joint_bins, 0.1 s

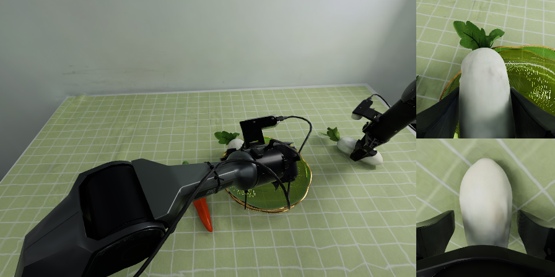R joints -24 127 -96 12 59 -73, 431 -439 30, 13 11 -98, -69 72 -1, 75. L joints -63 129 -102 47 61 -93, 372 -64 87, 67 13 -73, 19 -98 0, 48. Camera -2 16 535, 70 2 -71, -1 -100 -4

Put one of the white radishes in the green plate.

128 128 128 128 128 128 188 122 129 128 130 131 121 12
